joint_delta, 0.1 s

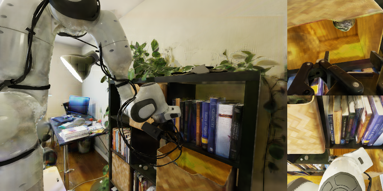R joints -18 8 1 -147 3 185 -3, 540 -175 364, 45 -14 -88, 30 95 0, 82. Camera 16 -450 653, 72 69 -7, 69 -73 2

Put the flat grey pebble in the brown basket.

R645470391481450469560499
